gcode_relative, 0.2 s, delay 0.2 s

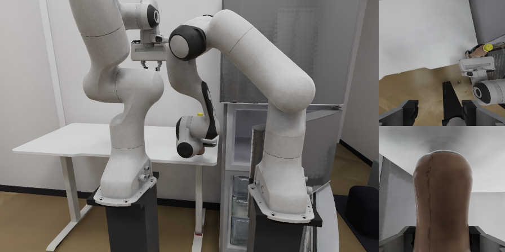R 444 52 525, 98 -11 -16, 11 99 0, 55. L 374 271 885, 0 0 -100, -21 -98 0, 50. Camera -703 -60 937, 95 14 -28, 14 -99 0

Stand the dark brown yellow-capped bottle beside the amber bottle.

T1 G91 G1 X-3.6 Y-23.1 Z4.2 A0.0 B0.0 C-4.1 S14.5
